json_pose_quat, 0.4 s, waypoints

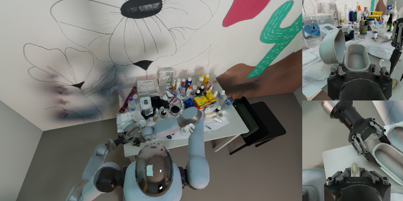R 314 154 32, 2 45 -89, 100 -7 -1, 20. L 406 183 24, 62 -69 -37, -74 -67 0, 61. Camera -101 19 1410, 53 -1 -85, 0 -100 1
{"right": {"position": [0.314, 0.154, 0.032], "rotation": [0.161, -0.711, -0.663, -0.167], "gripper": 0.020}, "left": {"position": [0.406, 0.183, 0.024], "rotation": [0.228, 0.756, -0.334, 0.514], "gripper": 0.061}}

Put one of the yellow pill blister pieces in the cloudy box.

{"right": {"position": [0.316, 0.157, 0.006], "rotation": [0.163, -0.700, -0.675, -0.166], "gripper": 0.021}, "left": {"rotation": [0.229, 0.756, -0.335, 0.514], "gripper": 0.045}}
